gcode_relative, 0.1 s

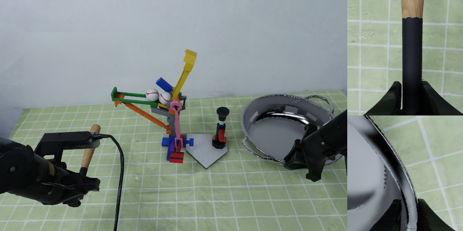R 307 -249 69, 16 31 -94, -94 35 -4, 10. L 215 241 139, 27 2 -96, 2 -100 -1, 15. Camera 13 14 547, 71 4 -70, 0 -100 -7

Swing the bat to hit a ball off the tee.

T1 G91 G1 X-0.7 Y0.3 Z0.0 A0.0 B0.0 C0.0 S0.0
T2 G91 G1 X-2.3 Y-1.3 Z1.4 A0.0 B0.1 C-0.6 S0.0
